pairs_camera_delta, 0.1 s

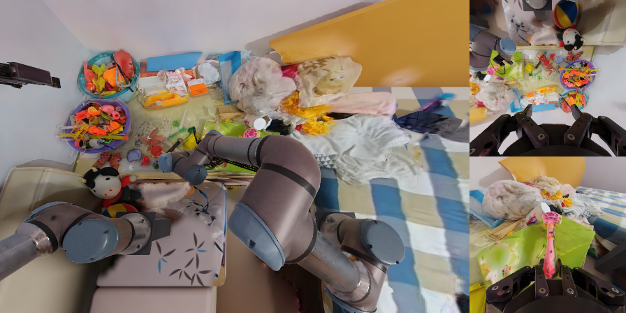R -84 -11 895, 59 -12 80, 56 77 -30, 33. L -481 -181 418, -2 -17 99, -100 -1 -2, 88. Camera 1429, 0 -32 -95

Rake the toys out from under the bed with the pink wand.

R: position x=-7 y=+58 z=-39 rotation rx=-10.6 ry=+6.6 rz=+12.4 grip=-23
